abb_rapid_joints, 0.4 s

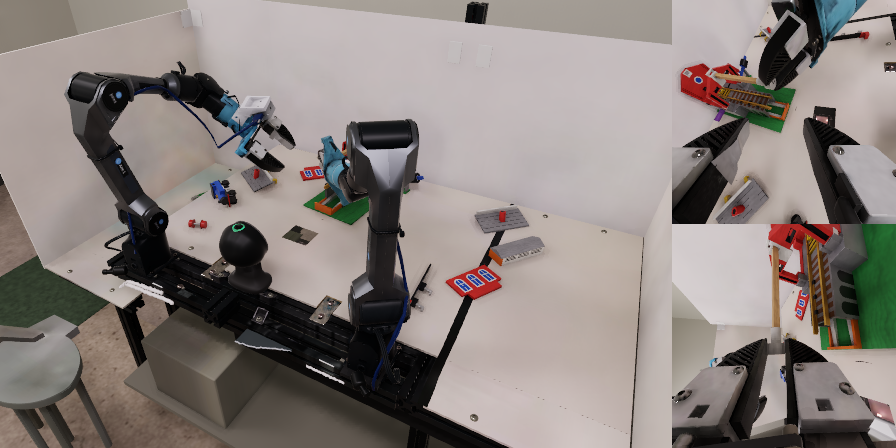R joints 35 94 -40 -19 -34 90, 350 25 294, 65 71 -28, -2 -35 -94, 22. L joints -3 79 -54 -53 56 108, 307 118 318, 33 -67 -66, -94 -22 -25, 69. Camera -543 -509 840, 71 40 -57, 49 -87 0
T_ROB_R: MoveAbsJ [34.8,93.5,-39.9,-19.2,-33.7,90.5], vmax, fine, tool0;
T_ROB_R: g_MoveTo 21.6;
T_ROB_L: MoveAbsJ [-3.1,78.6,-54.0,-53.0,56.1,108.1], vmax, fine, tool0;
T_ROB_L: g_MoveTo 68.8;

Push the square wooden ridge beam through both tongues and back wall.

T_ROB_R: MoveAbsJ [34.7,94.1,-40.6,-19.3,-33.4,90.6], vmax, fine, tool0;
T_ROB_R: g_MoveTo 0.0;
T_ROB_L: g_MoveTo 69.4;
